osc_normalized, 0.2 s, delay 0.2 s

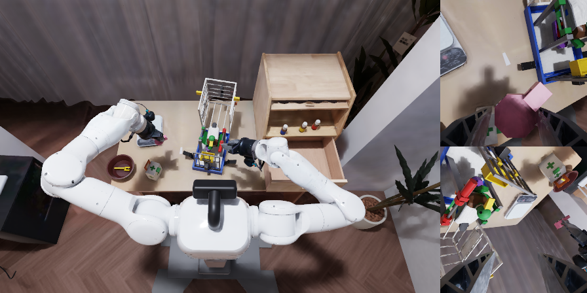R 365 -48 321, 46 69 -56, -56 71 43, 44. L 408 272 260, 13 -29 -95, -37 -90 23, 41. Camera -173 -10 1274, 48 -1 -88, 1 -100 1

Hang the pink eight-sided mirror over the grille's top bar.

[-0.015, 0.184, 0.040, 0.239, 0.258, -0.123, -0.04, -0.076, -0.300, 0.104, -0.135, -0.145, -0.112, 1.00]
